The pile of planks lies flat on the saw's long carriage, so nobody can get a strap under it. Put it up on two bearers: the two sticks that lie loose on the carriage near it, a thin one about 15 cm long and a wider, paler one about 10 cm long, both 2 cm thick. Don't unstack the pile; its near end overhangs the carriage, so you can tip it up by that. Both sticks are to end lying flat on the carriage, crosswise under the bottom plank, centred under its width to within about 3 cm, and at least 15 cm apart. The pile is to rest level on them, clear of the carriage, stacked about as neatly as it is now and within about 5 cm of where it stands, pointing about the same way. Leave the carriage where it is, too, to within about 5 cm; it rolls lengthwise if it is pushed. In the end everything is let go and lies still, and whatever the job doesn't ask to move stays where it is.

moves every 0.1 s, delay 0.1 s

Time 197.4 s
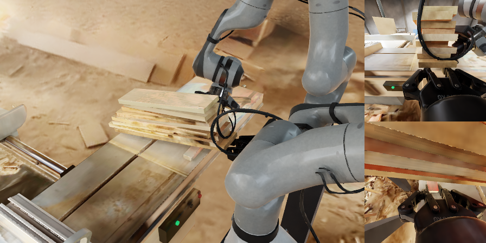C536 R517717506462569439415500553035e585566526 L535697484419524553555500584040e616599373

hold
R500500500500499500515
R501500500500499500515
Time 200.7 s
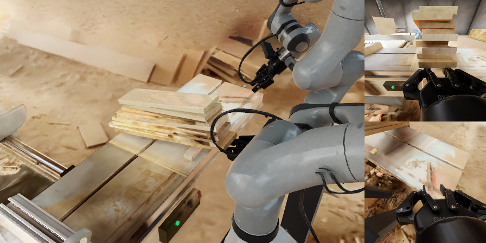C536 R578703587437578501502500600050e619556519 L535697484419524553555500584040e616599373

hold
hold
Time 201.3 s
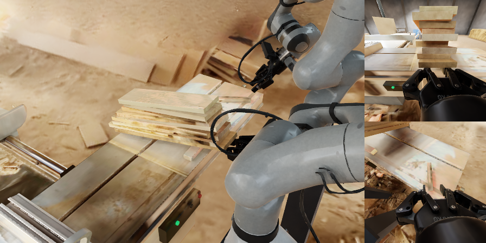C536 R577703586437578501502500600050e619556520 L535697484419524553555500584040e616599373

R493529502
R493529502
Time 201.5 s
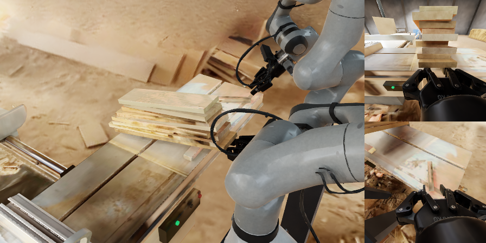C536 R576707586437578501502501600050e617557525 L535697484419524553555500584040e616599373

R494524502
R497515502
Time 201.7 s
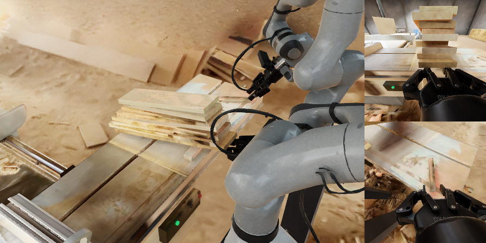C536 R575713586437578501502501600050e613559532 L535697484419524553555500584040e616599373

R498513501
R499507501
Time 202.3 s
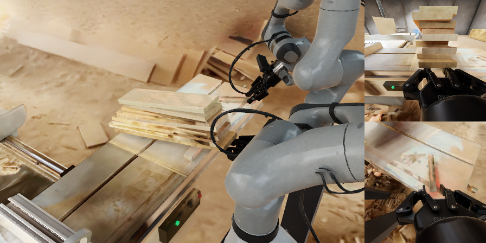C536 R574717586437578501502500600050e611561537 L535697484419524553555500584040e616599373

R500500500500500500460
R500500500500500500460
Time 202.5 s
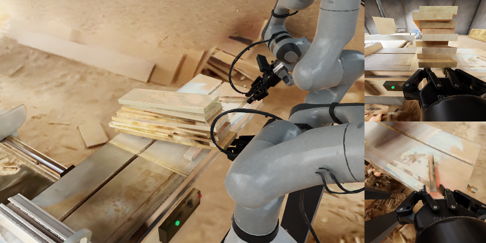C536 R574717586437578501502500600043e611561537 L535697484419524553555500584040e616599373

R500500500500500500461
R500500500500500500470
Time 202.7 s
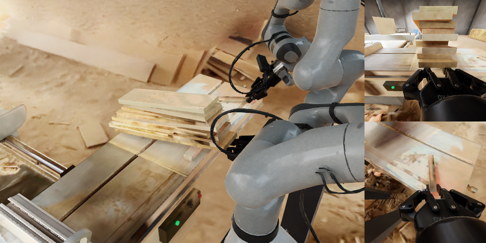C536 R574717586437578501502500600026e611561537 L535697484419524553555500584040e616599373

R500500500500500500477
R499495500500500500477
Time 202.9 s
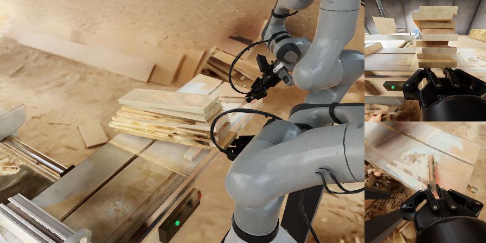C536 R574717586437578501502500600023e611561537 L535697484419524553555500584040e616599373

R498490499500500500477
R487483497500493500490
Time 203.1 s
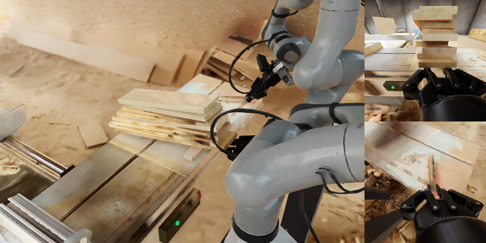C536 R574716587437578501502500600023e611561536 L535697484419524553555500584040e616599373

R477481495500486500490
R459484493499480499490
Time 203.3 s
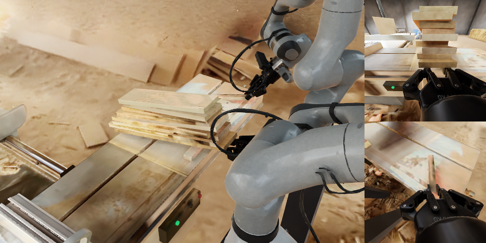C536 R571713586437577497495499600023e612560532 L535697484419524553555500584040e616599373

R451489491499477499490
R445496487499476499490
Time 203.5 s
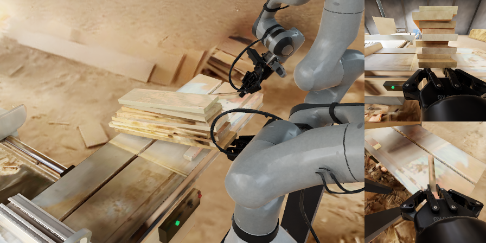C536 R562709584438577488479499598023e610559531 L535697484419524553555500584040e616599373

R446501488499477499490
R447504486499478499490
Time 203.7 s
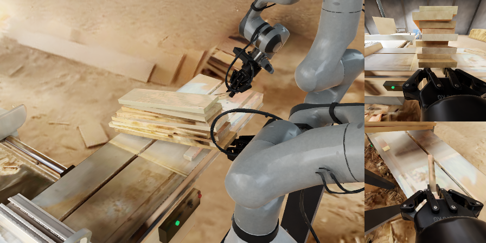C536 R550708581441578477462499593023e606560532 L535697484419524553555500584040e616599373

R446505486499478499490
R446506484499479499490
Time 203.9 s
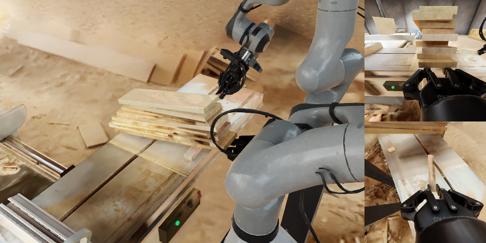C536 R538709577446578467447500585023e601563535 L535697484419524553555500584040e616599373

R447508484499479499490
R449510483500480500490
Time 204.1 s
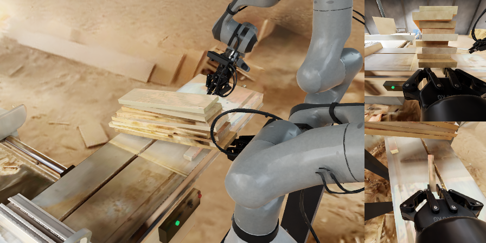C536 R527710573452578459434500575023e596566538 L535697484419524553555500584040e616599373

R451511481500481500490
R460512481499485499490
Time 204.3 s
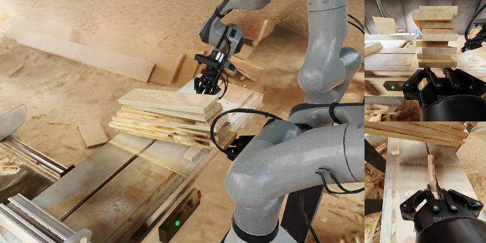C536 R516712569459578452424499565023e590569541 L535697484419524553555500584040e616599373

R468511483499488498490
R482508489500493499490
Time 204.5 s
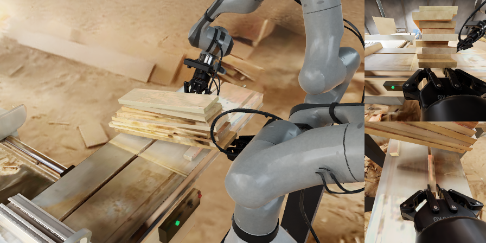C536 R508714564464578448418500557023e585573542 L535697484419524553555500584040e616599373

R491506492
R498503497
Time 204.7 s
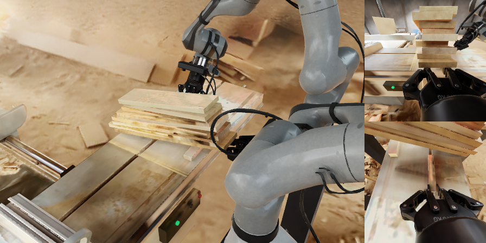C536 R505715562467578447415501553023e582575543 L535697484419524553555500584040e616599373

hold
hold
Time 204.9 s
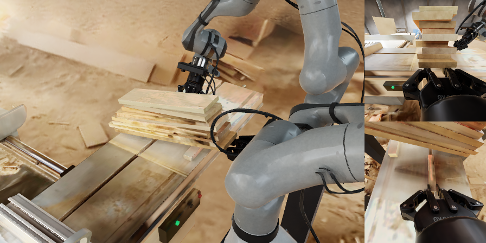C536 R504716561467578447415500553023e582575543 L535697484419524553555500584040e616599373

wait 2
R498501498
R496501495
R490501487
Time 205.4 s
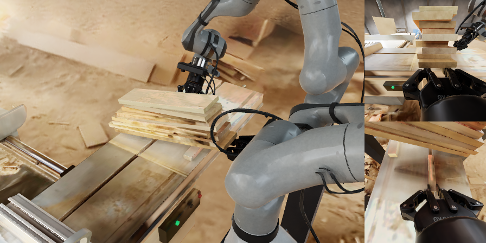C536 R504716561467578447415501553023e582575543 L535697484419524553555500584040e616599373

R485501481
R479502474
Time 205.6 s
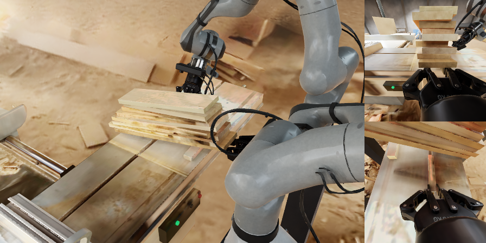C536 R501716558467578446415501553023e581575542 L535697484419524553555500584040e616599373

R476502472
R474502472
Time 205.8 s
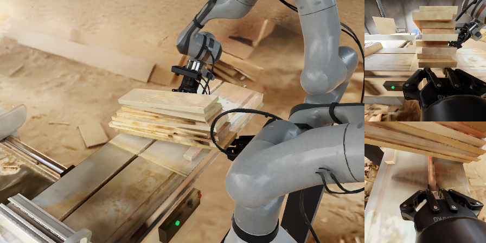C536 R497716552467578446415501553023e579575540 L535697484419524553555500584040e616599373

R473502474
R473502477
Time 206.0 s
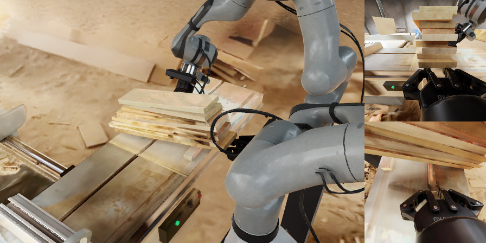C536 R491716546467578447415501553023e577576539 L535697484419524553555500584040e616599373

R474503479
R479502484
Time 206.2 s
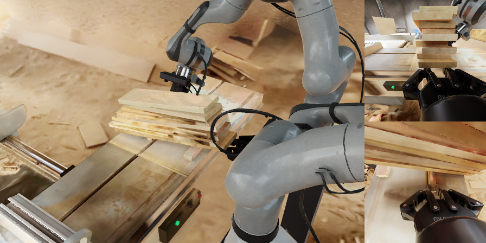C536 R486717541467578447415501553023e574577538 L535697484419524553555500584040e616599373

R483502488
R489502493
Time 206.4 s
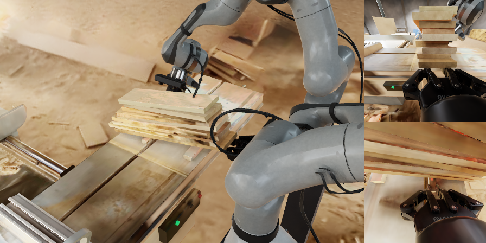C536 R482717538467578447415501553023e572578537 L535697484419524553555500584040e616599373

R491502495
R496502498
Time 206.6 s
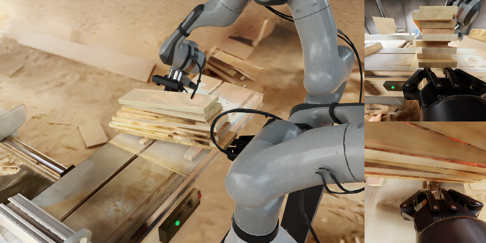C536 R480717537467578447415501553023e571579537 L535697484419524553555500584040e616599373

R499502499
hold
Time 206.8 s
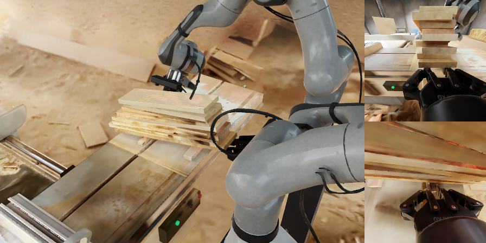C536 R479717536467578447415501553023e571579537 L535697484419524553555500584040e616599373

hold
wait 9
R501501500500499500540
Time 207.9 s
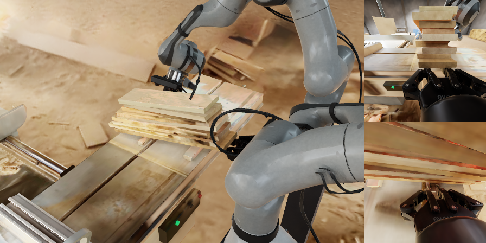C536 R479717536467578447415501553023e571579537 L535697484419524553555500584040e616599373

R501501500500499500540
R501501500500500500540
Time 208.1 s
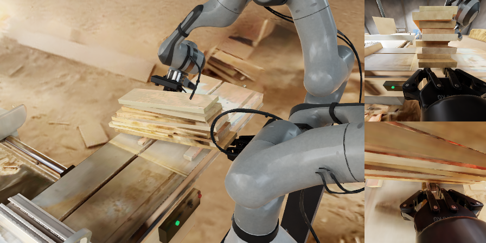C536 R479718536467578446415501553027e571579537 L535697484419524553555500584040e616599373

R499499501500500500540
R501495504500500501540
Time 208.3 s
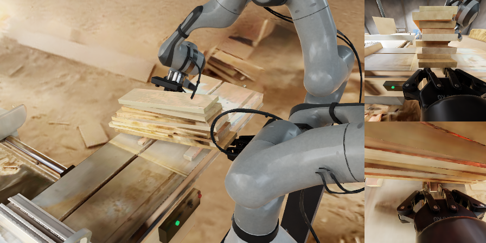C536 R479719536467578447415501553043e571580537 L535697484419524553555500584040e616599373

R504492507500500500540
R514486515499500500532 L500502500e500495507
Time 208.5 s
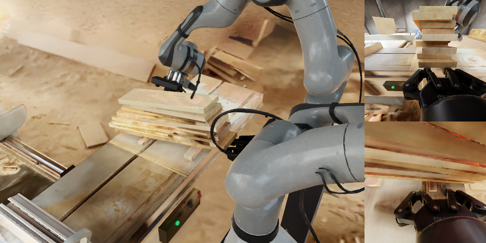C536 R479718537467578447415500553060e571579537 L535697484419524553555500584040e616599373

R521480520499499500523 L501505500e501496509
R532474525500499500515 L502512499
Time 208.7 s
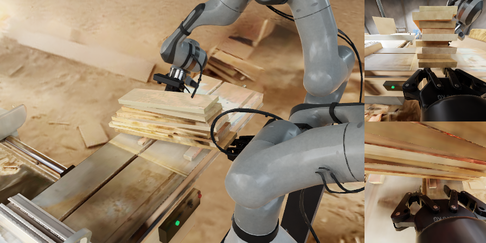C536 R482716540467578447415501553077e573578537 L535698484419524553555500584040e616598374

R539471526500499500506 L502516499
R544469523 L502521498
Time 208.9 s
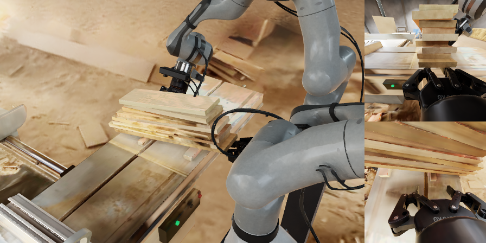C536 R489711546467578447415501553088e578574537 L536700484419524553555500584040e617598376

R545469522 L502524497
R538474517 L502527497
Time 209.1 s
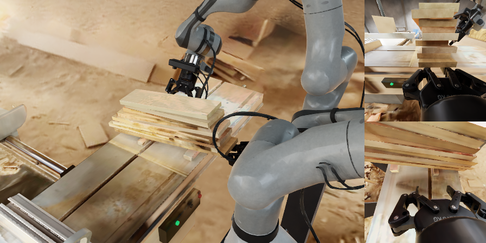C536 R498705551467578447415501553087e585569535 L537704484419524553555500584040e619602378

R532478512 L502528497
R521486507 L501526497e509515515
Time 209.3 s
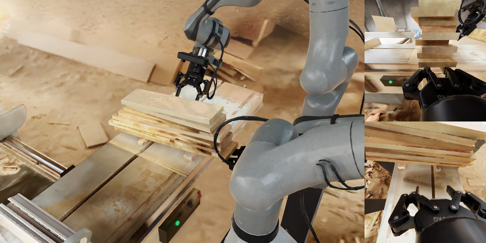C536 R506700555467578447415501553087e590566533 L537709483419523554555500583040e621606380

R514490504 L500522498e508512513
R506495501 L499517498
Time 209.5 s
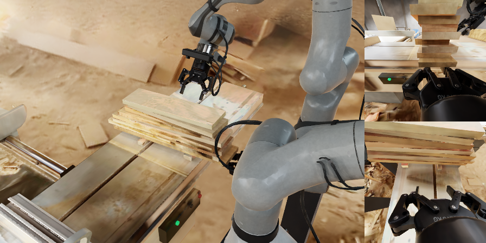C536 R509698556467578446415501553087e593564532 L538714483419523553555500584040e623609382

R502497500 L499514498
R501497499 L499512498
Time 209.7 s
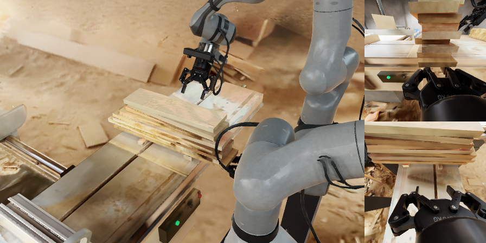C536 R510698557467578446415501553087e593564532 L538717483419523553555500584040e624611384

R501497500 L499512498
R501497500 L499513497
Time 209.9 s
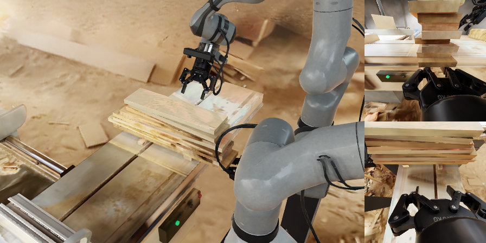C536 R510698557467578446415501553087e593564532 L538719483419523554555500583040e625612384

R501497500 L499513497
R501497500 L501514495
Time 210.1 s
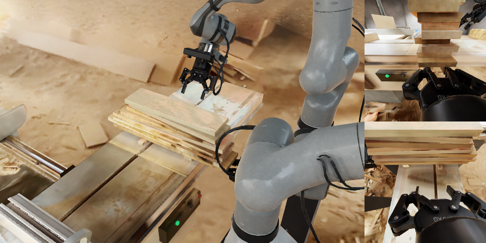C536 R510698557467578446415501553087e593564531 L538720483419523554555500583040e625614385

R501497500 L505518493
R500498500 L512515488
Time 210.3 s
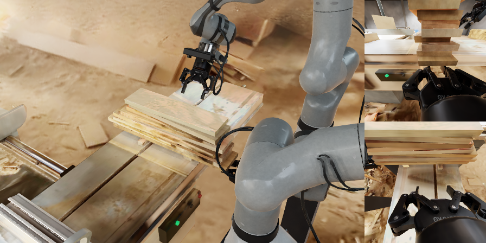C536 R510697557467578446415501553087e593564531 L539722483419522554555500583040e626615385

R500499499 L517512484
L523506480
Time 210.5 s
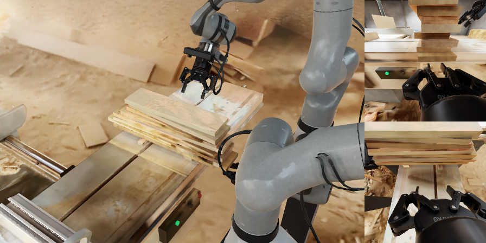C536 R510697557467578446415501553087e593564531 L541723481419522554555500583040e625614385

L525502479
L520501482
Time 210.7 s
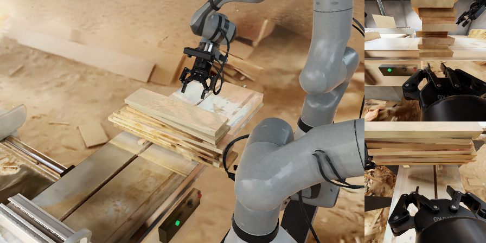C536 R510697557467578446415501552087e593564531 L546723478419522554555500583040e624610383

L515503484
L509505489
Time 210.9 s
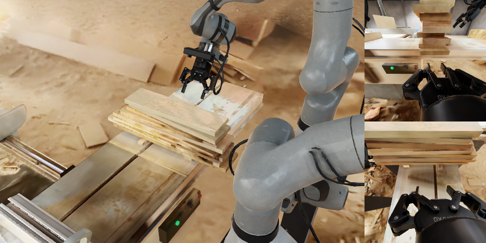C536 R510697557467578446415501552087e593564531 L550722475419522554555500583040e622606382

L508505492
L504505495
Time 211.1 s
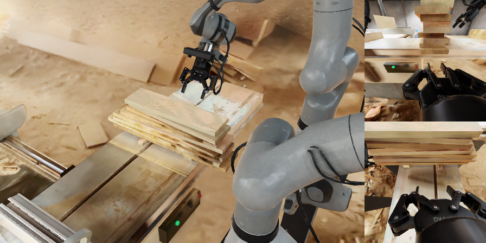C536 R510697556467578446415501553087e593564531 L552722474419522554555500584040e621605381

L502506495
L500507496
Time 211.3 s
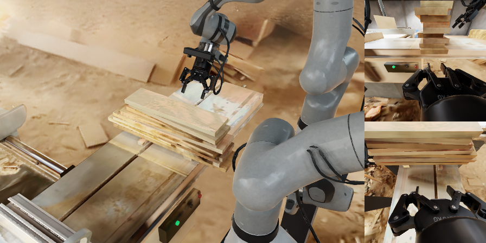C536 R510697556467578446415501553087e594564531 L552721474418522554555500584040e621604381

L500507496
L500507496
L501507496
L501507496
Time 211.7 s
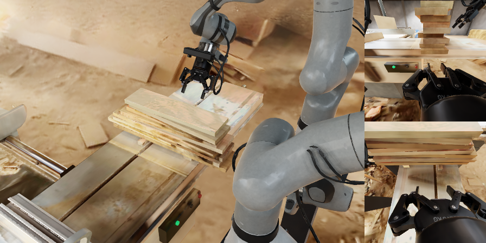C536 R510697556467578446415501553087e594564531 L552722473419522553555500584040e621604381

L500504498
L500504498
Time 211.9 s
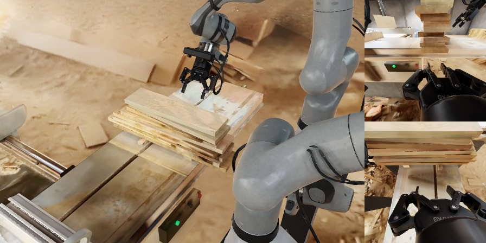C536 R510697556467578446415501553087e594564531 L552722473419523553555500584040e621604381

L500504498
L500504498
L500504498
L500504498
L500503498
hold
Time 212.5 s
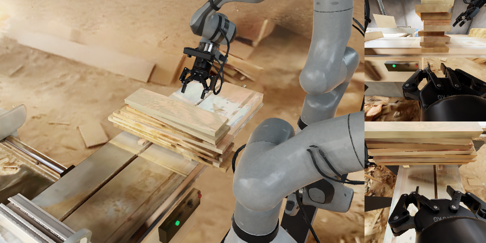C536 R510697556467578446415501553087e594564531 L552723473419523553555500584040e621604381

hold
hold
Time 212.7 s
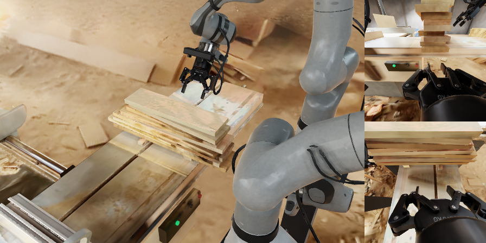C536 R510697556467578446415501553087e594564531 L552723473419524553555500584040e621604381

hold
hold
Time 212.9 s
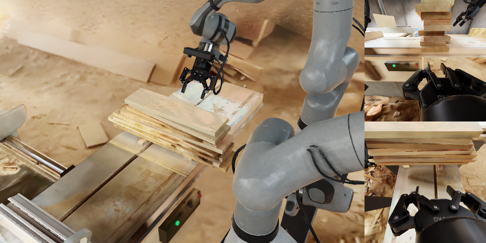C536 R510697556467578446415501553087e594564531 L552723473419524553555500584040e621604381

hold
hold
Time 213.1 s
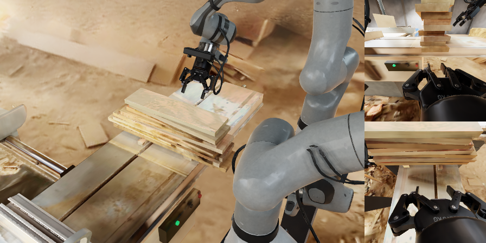C536 R510697556467578446415501553087e594564531 L552723473419524553555500584040e621604381

hold
hold
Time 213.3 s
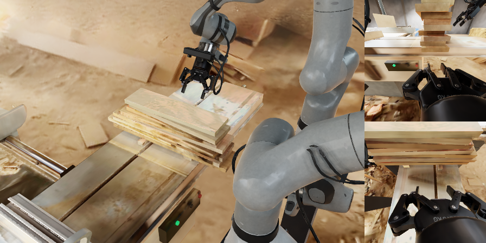C536 R510697556467578446415501553087e594564531 L552723473419524553555500584040e621604381

hold
hold
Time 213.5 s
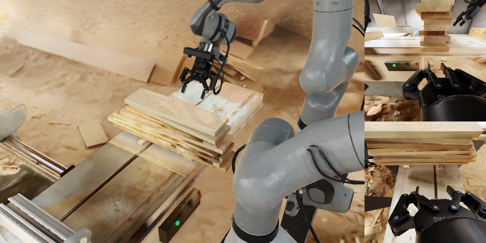C536 R510697556467578446415501553087e594564531 L552723473419524553555500584040e621604381

hold
hold
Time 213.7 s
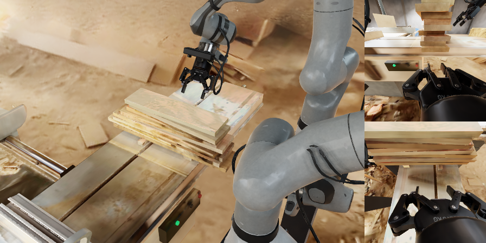C536 R510697556467578446415501553087e594564531 L552723473419524553555500584040e621604381

done
